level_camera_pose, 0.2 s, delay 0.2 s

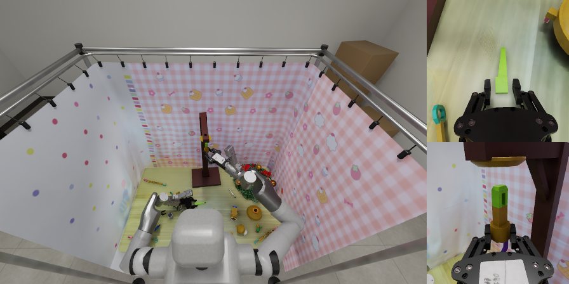R -27 681 579, -78 -12 62, 62 1 78, 26. L -120 1152 504, 76 62 20, 25 0 -97, 31. Camera 1173, 1 72 69, 100 -1 0
R493670395422488562562501578026 L470788376576562520525500403031

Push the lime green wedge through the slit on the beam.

R493670395422487562562501578014 L472790377576562520525501403007
